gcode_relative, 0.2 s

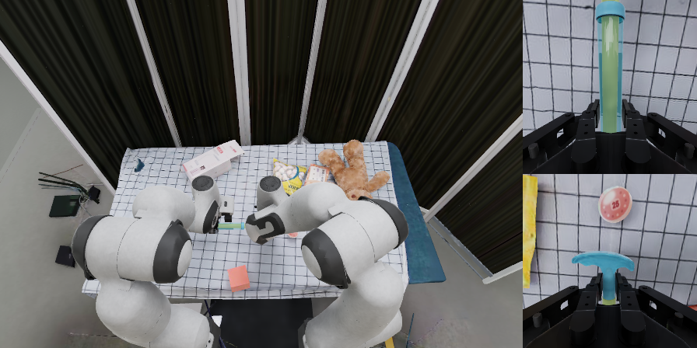R 400 -36 76, 0 0 -100, -100 -1 0, 17. L 398 176 80, 0 0 -100, -100 -2 0, 27. Camera -103 -13 1211, 56 0 -83, 0 -100 0

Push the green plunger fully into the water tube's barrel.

T1 G91 G1 X0.1 Y17.2 Z-5.7 A0.0 B0.0 C0.0 S0.0
T2 G91 G1 X-0.3 Y4.0 Z-6.2 A0.0 B0.0 C0.0 S0.3
